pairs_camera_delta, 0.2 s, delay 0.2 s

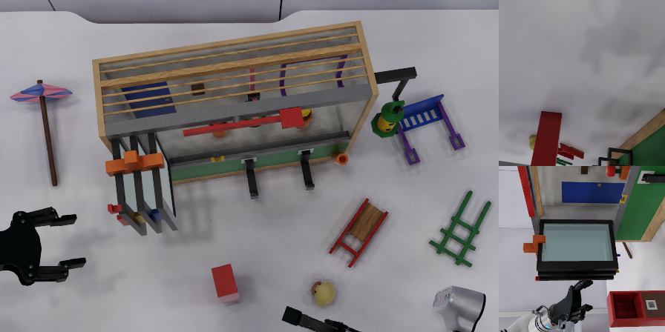R 56 191 711, -93 -33 17, 7 28 96, 16. L -234 99 730, 84 -6 54, -31 -87 38, 54. Camera 868, 0 -30 -96

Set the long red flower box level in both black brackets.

R: position x=-14 y=+3 z=-1 rotation rx=-0.7 ry=-2.7 rz=+0.0 grip=+1 | L: position x=+0 y=+0 z=+0 grip=+1
